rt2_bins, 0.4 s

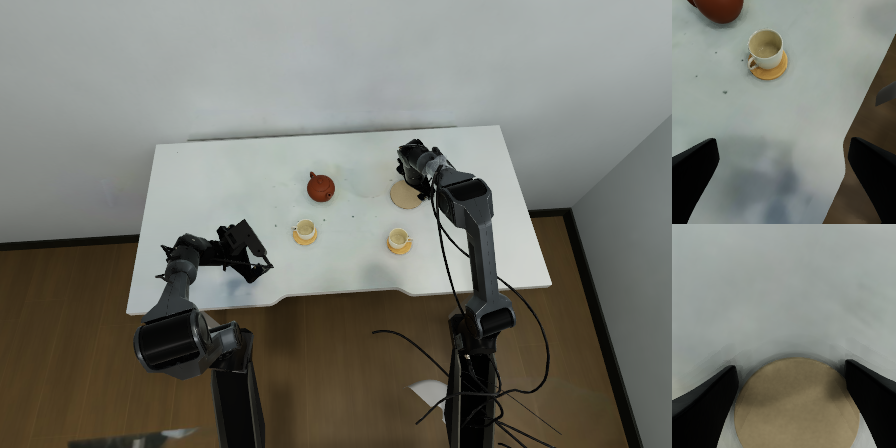R 470 -248 13, 12 -23 -97, -90 -44 0, 89. L 223 235 136, 31 -49 -82, -86 -52 -2, 100. Camera -186 48 1072, 45 -3 -89, -7 -100 -1

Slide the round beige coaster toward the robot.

0 118 159 125 128 128 143 31 128 128 128 128 128 128 0
